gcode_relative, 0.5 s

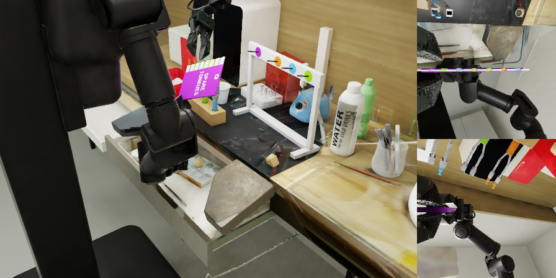R 262 -9 150, 54 62 57, -79 13 60, 7. L 357 34 265, -55 -57 -61, -79 13 60, 26. Camera -380 -1075 737, 49 70 -52, 81 -58 -1

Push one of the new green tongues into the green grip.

T1 G91 G1 X0.0 Y0.0 Z0.0 A0.0 B0.0 C0.0 S0.0
T2 G91 G1 X-12.1 Y-9.2 Z-13.7 A-0.4 B0.0 C0.0 S12.9
